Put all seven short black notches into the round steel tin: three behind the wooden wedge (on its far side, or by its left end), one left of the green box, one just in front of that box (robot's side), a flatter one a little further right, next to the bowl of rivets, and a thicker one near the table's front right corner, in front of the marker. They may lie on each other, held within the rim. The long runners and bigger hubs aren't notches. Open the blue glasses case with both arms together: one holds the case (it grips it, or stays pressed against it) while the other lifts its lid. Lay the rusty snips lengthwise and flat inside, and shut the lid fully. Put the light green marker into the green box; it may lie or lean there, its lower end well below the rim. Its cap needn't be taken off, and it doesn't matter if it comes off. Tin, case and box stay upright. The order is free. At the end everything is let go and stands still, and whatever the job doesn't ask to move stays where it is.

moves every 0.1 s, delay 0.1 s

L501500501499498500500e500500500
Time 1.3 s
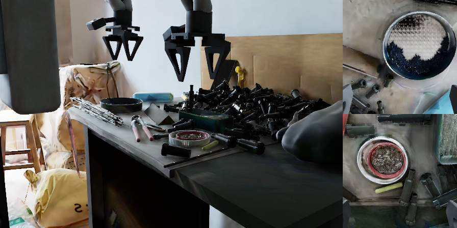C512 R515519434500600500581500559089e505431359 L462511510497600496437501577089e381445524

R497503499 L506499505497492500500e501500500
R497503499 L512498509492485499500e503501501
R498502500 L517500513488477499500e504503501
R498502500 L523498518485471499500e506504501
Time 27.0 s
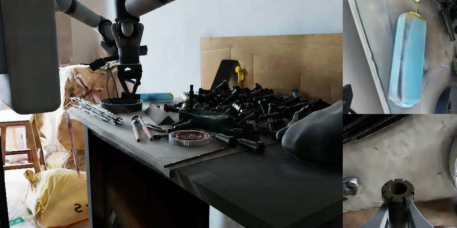C512 R470538491502600502487499599016e509457415 L470531573564567463515441421089e400452526

R484499533499495500490
R484499533500496500490
R483501532500495501490
R486502529500495501490
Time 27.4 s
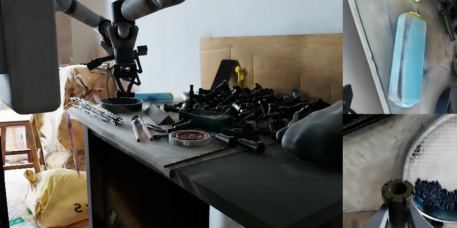C512 R465538502501600501482499598016e505460425 L470531573564567463515441421089e400452526

R491501519500497500490
R494508510
R497514506
R498515505e493504507
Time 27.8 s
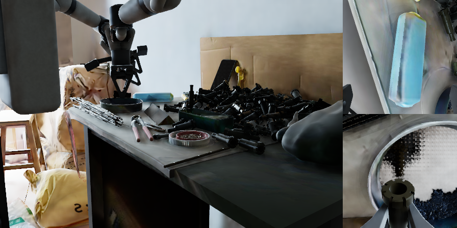C512 R462540509501600501479499598016e500462431 L470531573564567463515441421089e400452526

R497509503e496500505
R498506502
R498507500
R499509499
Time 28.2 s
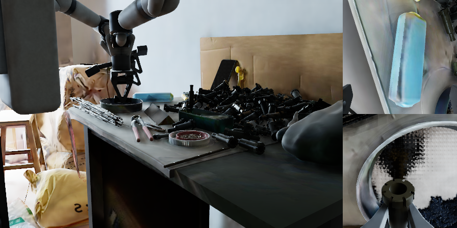C512 R462545510501600501479499598016e498464433 L470531573564567463515441421089e400452526

R499508500
R499506500
R499506500
R499506500
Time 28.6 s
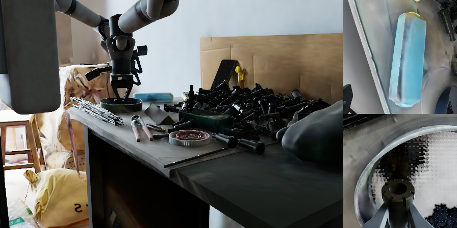C512 R461547510501600500480500598016e498465433 L470531573564567463515441421089e400452526

R499506500
R499504500
R499502500500498500514
R500501500500499500510
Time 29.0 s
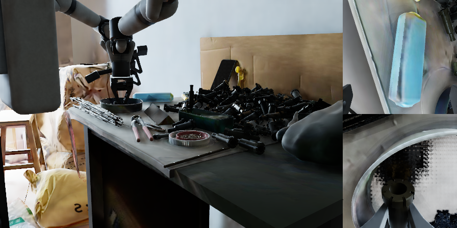C512 R461549510500600500479500598017e497466433 L470531573564567463515441421089e400452526

R500500500500499500508
hold
hold
hold
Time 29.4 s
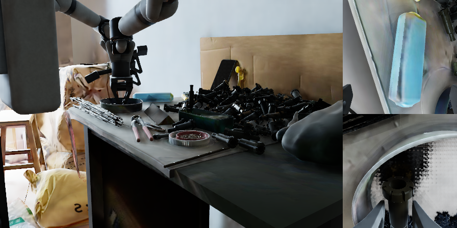C512 R461549510500600500478500598025e497465433 L470531573564567463515441421089e400452526

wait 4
R500488501
R500476500
R504473491500500499506
R511478481499500499506
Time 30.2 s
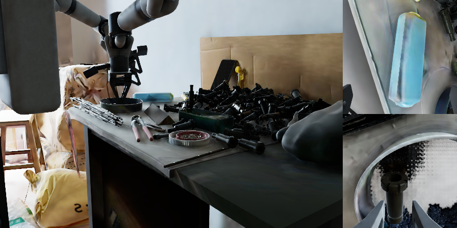C512 R459543511500600502476498597026e499463432 L470531573564567463515441421089e400452526

R518493468496499499500
R520500465496499499500
R517503463496498499500
R516501463497497499500
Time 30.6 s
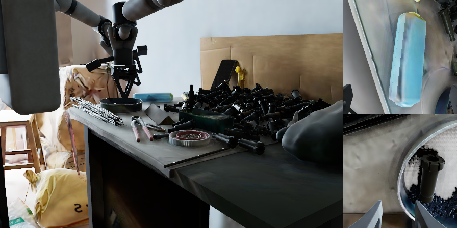C512 R466539498502600499474502596030e506457423 L470531573564567463515441421089e400452526

R516500465497498499500
R517501465497498499500
R515501465498498499500
R515500465498498499500
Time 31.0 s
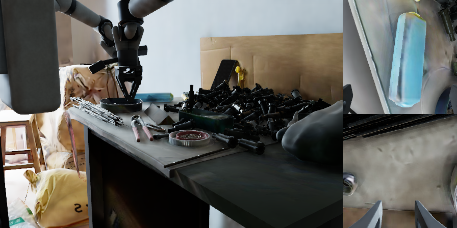C512 R470539486503600496470504595030e510453415 L470531573564567463515441421089e400452526

R516500466498498499500
R517500466498498499500
R516500465497498500500
R516499466498498499500
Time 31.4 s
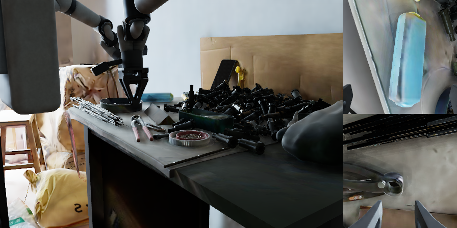C512 R475540473503600493466507594030e513448405 L470531573564567463515441421089e400452526

R516499467498498499500
R514499466498497499500
R516499467498498499500
R515499466498498499500
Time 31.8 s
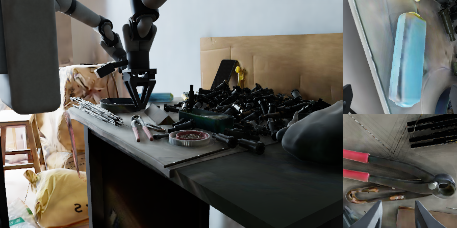C512 R481540460504599491462510592030e513441395 L470531573564567463515441421089e400452526

R516499467498498499500
R515499467498498499500
R515499468498498499500
R513498469498498499500
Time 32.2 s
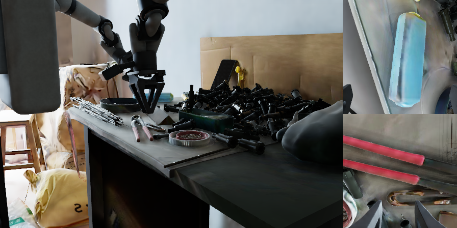C512 R487540446506599488459513590030e512435386 L470531573564567463515441421089e400452526

R509498480
R507499484500499499500
R506500485500498500500
R506501483
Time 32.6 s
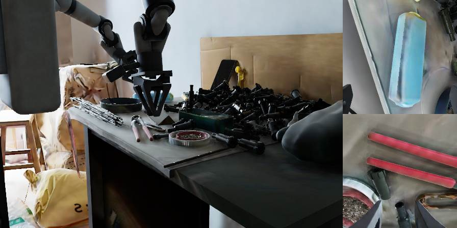C512 R490540438507599487456515589030e511431380 L470531573564567463515441421089e400452526

R506501487499500499500
R504500492
R501503495
R501505498
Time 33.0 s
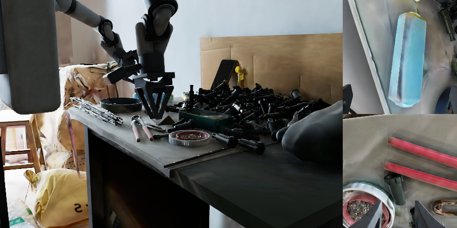C512 R492541434507599486455515588030e510429378 L470531573564567463515441421089e400452526

R500506497
R501506497
R500506497
R500506498
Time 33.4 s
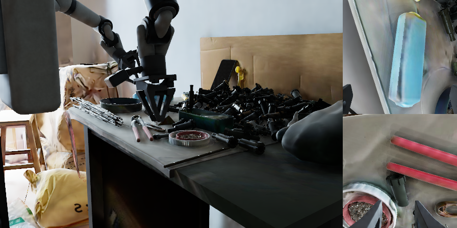C512 R493542434508599486456516588030e510430378 L470531573564567463515441421089e400452526

R499506499
R499505499
R499503499
hold
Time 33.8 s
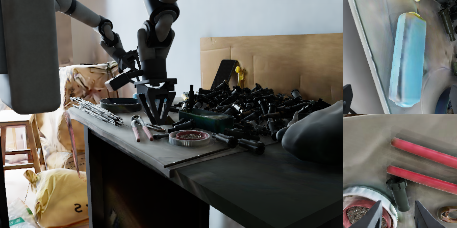C512 R493544433508599486456516588030e510431378 L470531573564567463515441421089e400452526

hold
hold
R502504500499500503500
R504508500497500506500
R504509500498501504500
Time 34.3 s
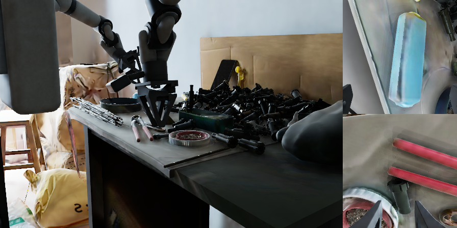C512 R494545433506599485455516588030e510432379 L470531573564567463515441421089e400452526

R500508501
R498508499
R498505499
R499504499
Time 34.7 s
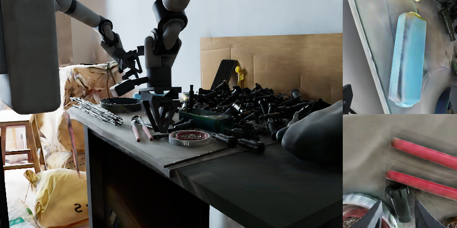C512 R494548433503599484455516588030e511434380 L470531573564567463515441421089e400452526

R500504499
R500505499
R500506499
R500504499
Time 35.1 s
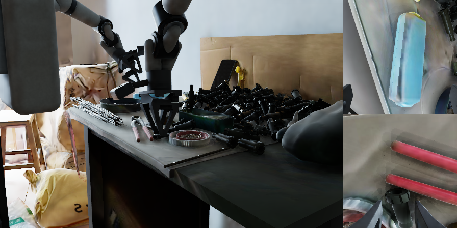C512 R494550432503599484455516588030e511435380 L470531573564567463515441421089e400452526

R500502499
R500501500
hold
hold
R500501500500500500470
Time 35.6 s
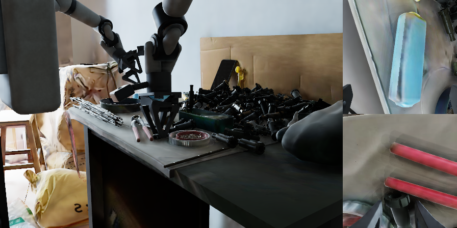C512 R494551432503599484455516588030e511436381 L470531573564567463515441421089e400452526

R500501500500500500470
R500500500500500500481
R500500500500500500481
R500500500500500500481
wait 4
R500488502
R499476504
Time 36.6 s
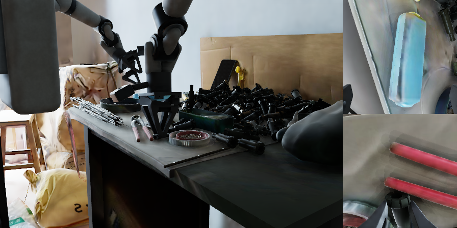C512 R494551432503599484455515588020e511435380 L470531573564567463515441421089e400452526

R500465507
R502462506
R499472516
R494482525501499500490
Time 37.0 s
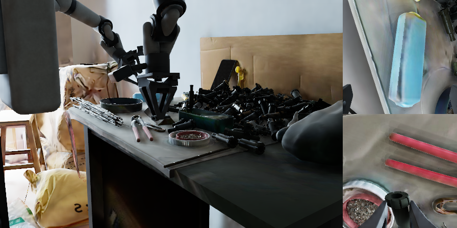C512 R494539435503599484455515588020e510430379 L470531573564567463515441421089e400452526

R489492532501497501490
R487497534501497501490
R485500534501498502490
R488501533501498501490
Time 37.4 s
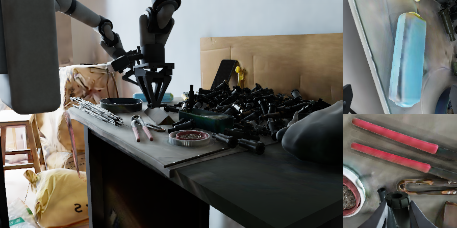C512 R489536450502599487452512587020e512432388 L470531573564567463515441421089e400452526

R487501533
R486500534501498501490
R486499534501498502490
R487500533501498501490
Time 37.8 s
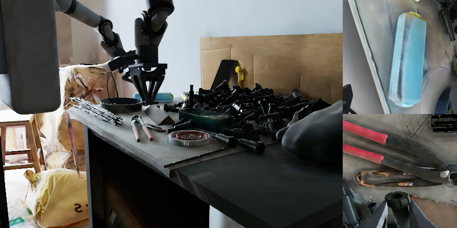C512 R485537462502599489450510586020e513437397 L470531573564567463515441421089e400452526

R487500533501498501490
R486500534501497501490
R486499534501497501490
R485499533501498502490
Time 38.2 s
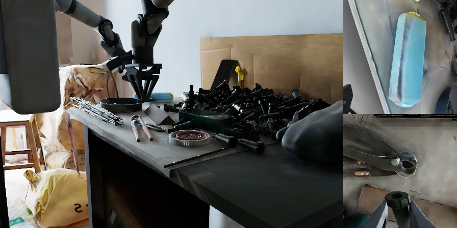C512 R481537476501600492449508585020e513443407 L470531573564567463515441421089e400452526

R485499533501498502490
R486500533501497501490
R484499533501497501490
R484499533501497502490
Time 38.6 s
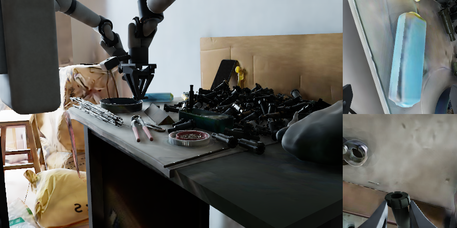C512 R476538490500600494447505585020e510448417 L470531573564567463515441421089e400452526

R485499534501497502490
R486499533501497501490
R485499533501497501490
R485498534501497501490
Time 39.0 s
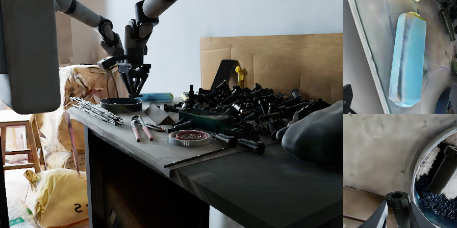C512 R471538503498600495445503583020e505453428 L470531573564567463515441421089e400452526

R485499534501497501490
R485500530501497501490
R489500519
R493506510
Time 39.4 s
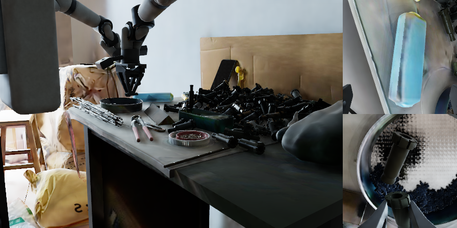C512 R465539517497600497442500582020e497457438 L470531573564567463515441421089e400452526

R498512507
R497514505
R496507504
R496505502
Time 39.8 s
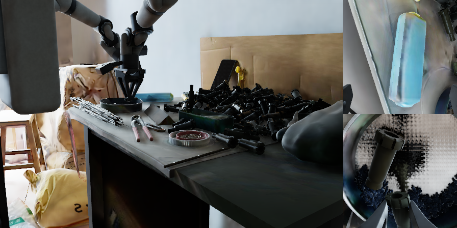C512 R465544519497600496442501582020e494459441 L470531573564567463515441421089e400452526

R498506501
R499507500
R499506499
R498505499
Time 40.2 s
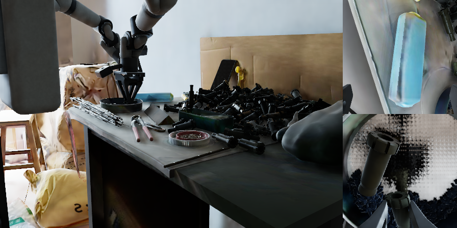C512 R465546519497600497443501582020e493460441 L470531573564567463515441421089e400452526

R498505499
R499505500
R499504500
R499502500
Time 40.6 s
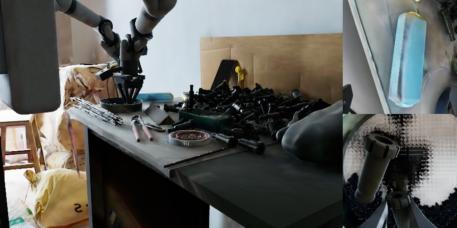C512 R465548519497600497443501582020e492461442 L470531573564567463515441421089e400452526

R498501500501498501514
R499501499501499501510
R500500498500499500508
hold
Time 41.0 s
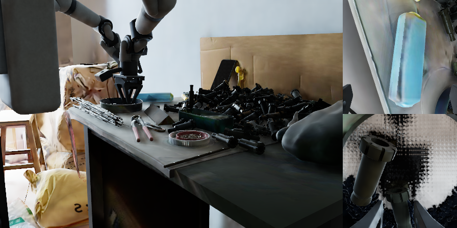C512 R465549519496600498442500581028e492462442 L470531573564567463515441421089e400452526

hold
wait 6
R501488500
R502475501
R510474492
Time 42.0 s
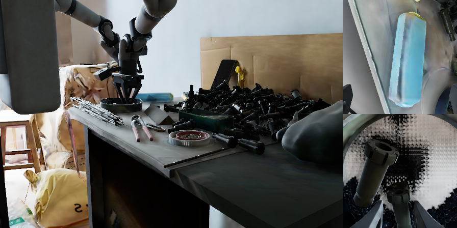C512 R463545519496600497440500580028e494460440 L470531573564567463515441421089e400452526

R518480484500500499500
R526493473
R528499469500500498500
R526502468500499498500
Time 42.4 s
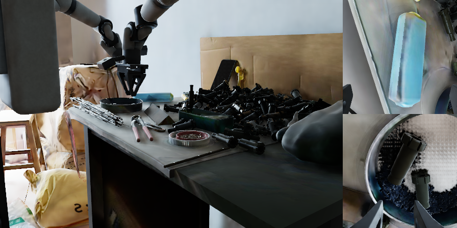C512 R469539511497600498438500579028e500456434 L470531573564567463515441421089e400452526

R524500471501499499500
R523499472
R523500470500498499500
R524500470
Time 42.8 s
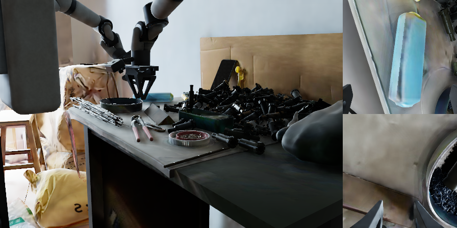C512 R478540499498600498437500577028e507451423 L470531573564567463515441421089e400452526

R523499471501498499500
R523499471
R523500470501499499500
R524500471501498499500
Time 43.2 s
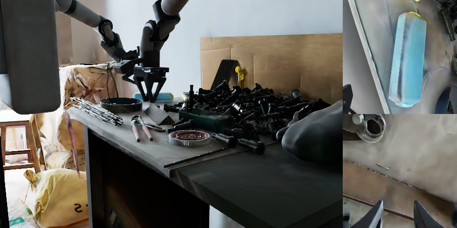C512 R485540486498600498434500575028e511446413 L470531573564567463515441421089e400452526

R523499471
R523499471501499499500
R523499471501498499500
R523499470501498499500
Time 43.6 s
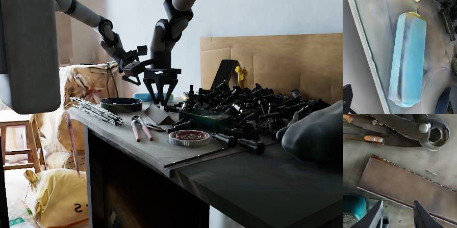C512 R494540474499600499432500573028e514442403 L470531573564567463515441421089e400452526

R522499473
R515499483500499499500
R512500487
R510500488501499499500
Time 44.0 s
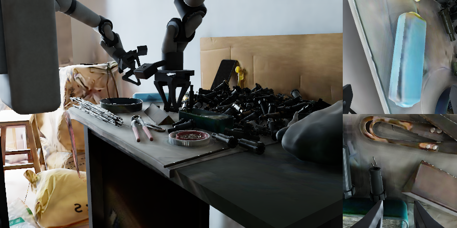C512 R501540464500600499431501572028e514438395 L470531573564567463515441421089e400452526

R510500487
R510500488501499499500
R506500494
R502503499
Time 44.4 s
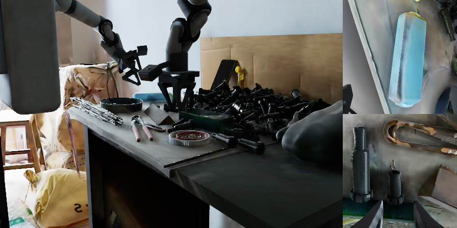C512 R504541459501600500429501571028e514436392 L470531573564567463515441421089e400452526

R501505501
R501507501
R501507501
R501507500
